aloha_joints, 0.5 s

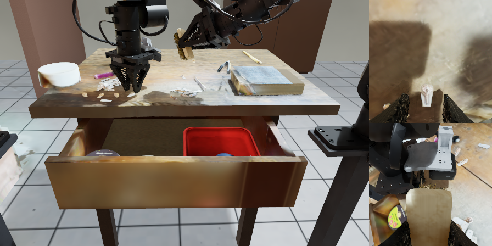R joints 51 84 42 9 -17 17, 223 -47 133, 29 81 -51, 76 -52 -38, 31. L joints -54 119 87 -58 0 -19, 228 92 21, -1 1 -100, -57 -82 0, 33. Camera -409 1 279, 87 -7 -50, -6 -100 2
[-0.934, 2.077, 1.512, -1.014, -0.001, -0.338, 0.35, 0.893, 1.461, 0.739, 0.163, -0.296, 0.292, 0.33]

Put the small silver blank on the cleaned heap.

[-0.927, 2.077, 1.473, -0.963, 0.004, -0.334, 0.36, 0.893, 1.461, 0.739, 0.163, -0.296, 0.292, 0.19]
